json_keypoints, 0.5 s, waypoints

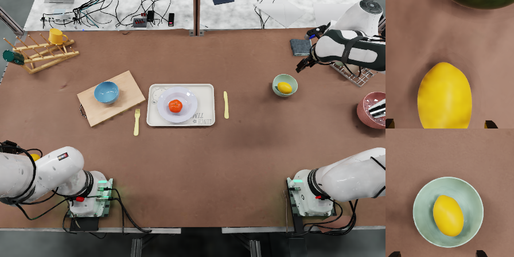R 511 -498 242, 13 6 -99, 43 -90 0, 68. L 121 846 75, 2 -1 -100, 84 54 1, 79. Camera -97 20 1040, 36 1 -93, 0 -100 -1
{"right": {"points": [495.9, -505.8, 360.8, 492.3, -458.6, 242.1, 529.9, -538.3, 241.9]}, "left": {"points": [118.5, 846.3, 194.5, 162.5, 872.2, 75.2, 79.4, 819.1, 73.8]}}

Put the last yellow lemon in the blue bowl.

{"right": {"points": [495.9, -505.9, 361.0, 492.2, -458.6, 242.3, 529.8, -538.3, 242.1]}, "left": {"points": [117.6, 857.9, 161.1, 158.7, 884.2, 41.0, 75.5, 832.2, 41.2]}}
